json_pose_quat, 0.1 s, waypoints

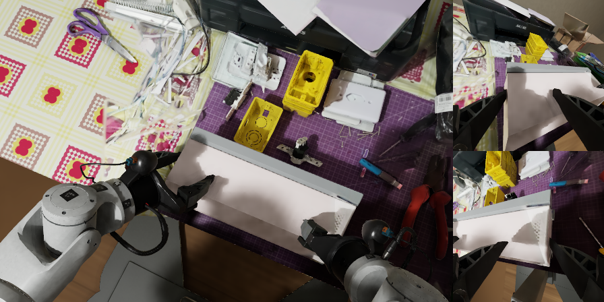R 327 -118 94, 36 39 -84, 6 -91 -40, 82. L 331 146 98, 72 -41 -56, -24 -90 36, 82. Camera 171 2 964, 24 11 -96, 43 -90 0
{"right": {"position": [0.327, -0.118, 0.094], "rotation": [0.207, -0.960, 0.011, -0.186], "gripper": 0.082}, "left": {"position": [0.331, 0.146, 0.098], "rotation": [0.218, 0.883, -0.034, 0.414], "gripper": 0.082}}

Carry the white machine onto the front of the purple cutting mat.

{"right": {"position": [0.323, -0.096, 0.114], "rotation": [0.260, -0.947, -0.012, -0.190]}, "left": {"position": [0.325, 0.116, 0.112], "rotation": [0.253, 0.872, -0.043, 0.417]}}
